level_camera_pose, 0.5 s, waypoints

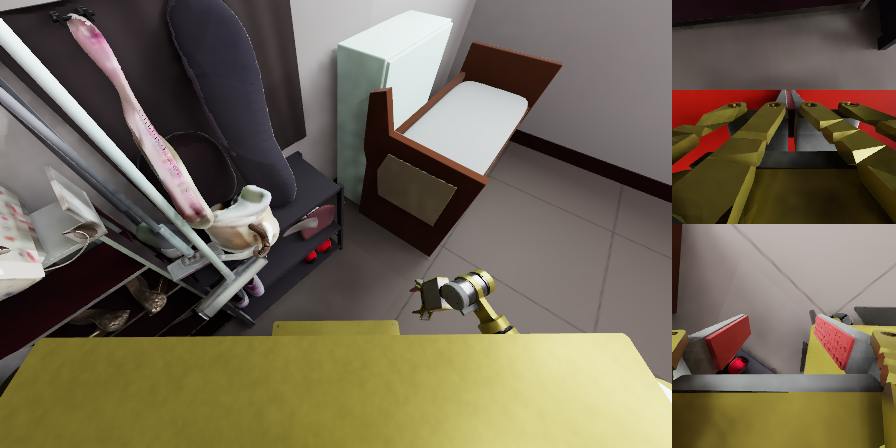R 295 884 237, -16 98 13, -2 13 -99, 70. L -511 1131 -46, -27 90 33, 77 0 64, 0. Base. Camera 596, 0 83 56, 100 0 0
R574721309484598513498513401070 L372783238473590533577500564000 B500500500

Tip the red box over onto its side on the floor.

R574721309484598513498513401072 L371783240473590533576500564000 B500500499
